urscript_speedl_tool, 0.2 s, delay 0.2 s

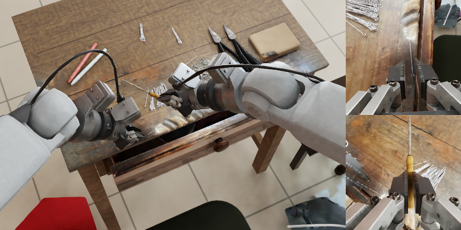R -25 867 506, -62 70 36, 49 0 87, 9. L -75 920 442, 43 86 29, 54 1 -84, 12. Camera 937, 0 88 47, 100 0 0

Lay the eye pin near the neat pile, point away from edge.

speedl(in_tool([0.000, 0.000, 0.000, 0.00, 0.00, 0.00]), a=5) # right
rq_move(255) # right
speedl(in_tool([0.004, -0.001, 0.001, 0.00, 0.00, 0.00]), a=5) # left
rq_move(223) # left
